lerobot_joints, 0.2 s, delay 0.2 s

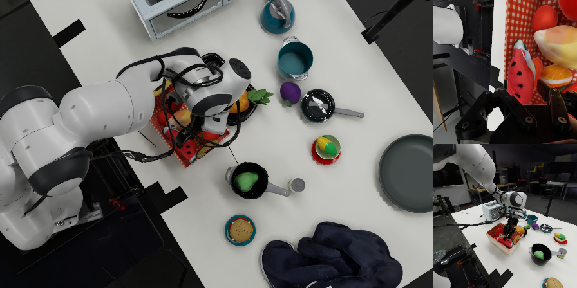R joints 7 26 -12 -110 -5 99 78, 441 -71 108, -62 -10 -78, 77 11 -63, 58. Camera 440 -251 1375, 6 9 -99, 84 -55 0
{"j1.pos": 6.9, "j2.pos": 26.5, "j3.pos": -12.0, "j4.pos": -110.2, "j5.pos": -4.5, "j6.pos": 98.6, "j7.pos": 77.9, "grip.pos": 66}

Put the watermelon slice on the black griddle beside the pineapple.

{"j1.pos": 6.7, "j2.pos": 25.2, "j3.pos": -11.8, "j4.pos": -114.6, "j5.pos": -3.3, "j6.pos": 103.4, "j7.pos": 78.1, "grip.pos": 66}
